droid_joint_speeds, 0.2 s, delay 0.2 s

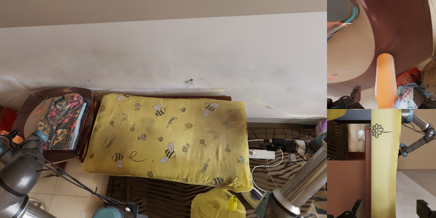R joints 50 -38 107 -70 -38 -90, 461 -341 454, 5 100 0, 0 0 100, 88. L joints 143 -57 97 -174 -90 0, 371 1105 637, 42 54 -73, -80 61 0, 87. Camera 19 20 1687, 46 16 -87, 9 -99 -13

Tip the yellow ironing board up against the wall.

[0.00, 0.00, 0.00, 0.00, 0.00, 0.00, 0.00, 0.00, -0.11, 0.07, 0.04, 0.00, 0.00, 0.00]
